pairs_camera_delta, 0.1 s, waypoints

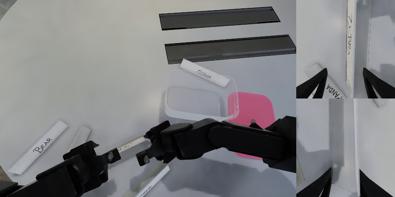R 4 140 502, -55 24 80, -38 -93 1, 40. L -142 172 453, 18 3 98, 43 90 -10, 62. Camera 562, 2 -39 -92

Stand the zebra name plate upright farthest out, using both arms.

R: position x=-2 y=-10 z=-14 rotation rx=+0.9 ry=-1.0 rz=-0.3 grip=-40 | L: position x=+2 y=+13 z=+2 rotation rx=+1.6 ry=-1.4 rz=+1.6 grip=+1
